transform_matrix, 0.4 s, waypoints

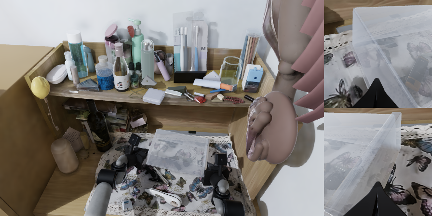R 556 -156 47, 91 24 -35, 20 -97 -13, 0. L 602 108 47, 71 -61 -35, -59 -79 17, 0. Camera 29 19 803, 76 4 -65, 7 -100 2
right matrix: 0.369 0.201 0.907 0.556 -0.050 -0.971 0.235 -0.156 0.928 -0.132 -0.348 0.047; gripper: 0.000
left matrix: 0.381 -0.592 0.710 0.602 -0.086 -0.788 -0.610 0.108 0.920 0.171 -0.351 0.047; gripper: 0.000

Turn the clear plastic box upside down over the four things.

right matrix: 0.403 0.233 0.885 0.555 -0.073 -0.956 0.285 -0.138 0.912 -0.180 -0.369 0.040
left matrix: 0.403 -0.620 0.673 0.598 -0.075 -0.755 -0.651 0.081 0.912 0.212 -0.351 0.042
